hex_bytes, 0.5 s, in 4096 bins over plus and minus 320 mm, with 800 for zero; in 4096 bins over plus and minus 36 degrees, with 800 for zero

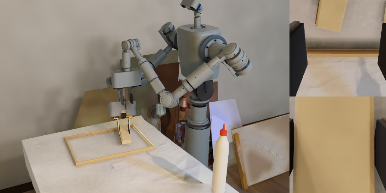R -117 823 1661, 9 89 -45, -98 0 -20, 51. L -95 623 1621, 0 100 -1, 91 0 41, 46. Camera 875, 0 34 94, 100 0 0

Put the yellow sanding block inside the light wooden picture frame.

7F58B883A7AF7F887EE368008008008008008007D1
